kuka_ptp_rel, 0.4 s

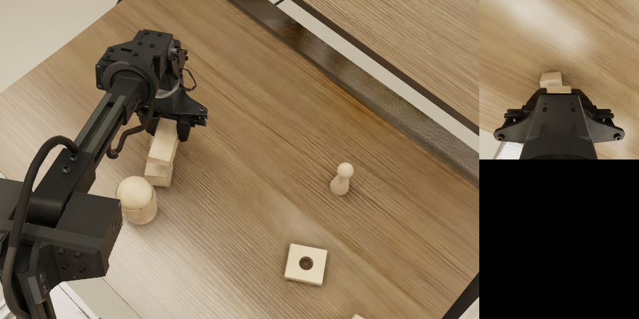R joints 31 19 6 1 66 0, 302 179 60, -2 -1 -100, 50 -87 0, 29. Camera 85 -139 748, 32 29 -90, 67 -74 0

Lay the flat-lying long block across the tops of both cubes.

PTP_REL {A1 0.86, A2 0.20, A3 2.00, A4 0.45, A5 -2.35, A6 -4.26}
GRIP(22.4)
